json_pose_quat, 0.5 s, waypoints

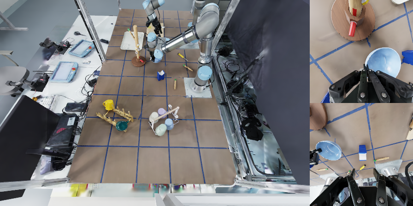R 381 -180 216, -48 14 -86, -28 -96 0, 64. L 450 68 73, -7 -16 -98, -44 -88 18, 3. Camera 447 1137 1015, -2 -49 -87, -100 -1 3
{"right": {"position": [0.381, -0.180, 0.216], "rotation": [0.038, -0.955, 0.139, 0.259], "gripper": 0.064}, "left": {"position": [0.450, 0.068, 0.073], "rotation": [0.087, 0.969, -0.230, -0.016], "gripper": 0.003}}

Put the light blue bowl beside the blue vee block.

{"left": {"position": [0.409, 0.031, 0.069], "rotation": [0.087, 0.961, -0.263, -0.019], "gripper": 0.000}}
